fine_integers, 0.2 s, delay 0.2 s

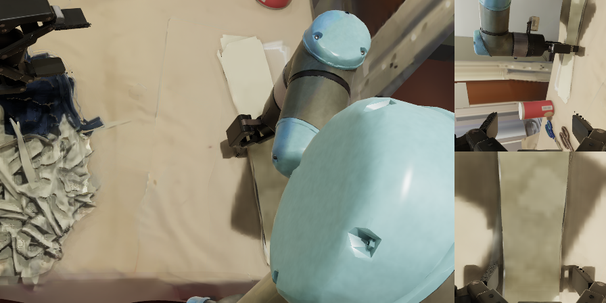R 381 -305 6, 0 0 -100, -10 99 0, 88. L 416 -3 233, 33 -90 -27, -9 25 -96, 88. Camera 3 2 858, 39 -25 -89, -10 -97 23
38145,-30482,597,-1608,31374,-76,8760,41584,-260,23310,-4060,23107,-17534,8760

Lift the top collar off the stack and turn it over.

38140,-30493,574,-1590,31366,-96,7221,41592,-263,23307,-4073,23111,-17545,8760
